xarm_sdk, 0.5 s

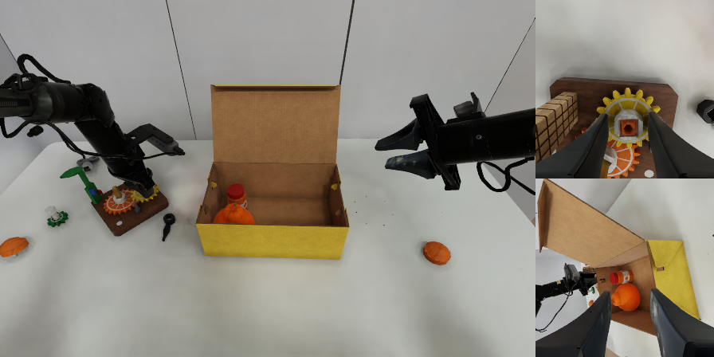R 385 -215 197, 50 66 -55, -19 -54 -82, 35. L 469 266 47, 12 -9 -99, -66 -75 -1, 36. Camera 15 -16 491, 73 1 -68, -1 -100 -2
right.set_servo_cartesian([385.0, -214.5, 197.2, -123.9, -8.2, -31.6])
right.set_gripper_position(296)
left.set_servo_cartesian([468.7, 266.5, 46.9, -179.3, -8.4, -41.6])
left.set_gripper_position(303)

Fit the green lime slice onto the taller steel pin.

right.set_servo_cartesian([385.1, -214.7, 196.9, -124.1, -8.2, -31.6])
right.set_gripper_position(293)
left.set_servo_cartesian([428.1, 288.6, 84.2, -181.0, -6.8, -39.2])
left.set_gripper_position(369)
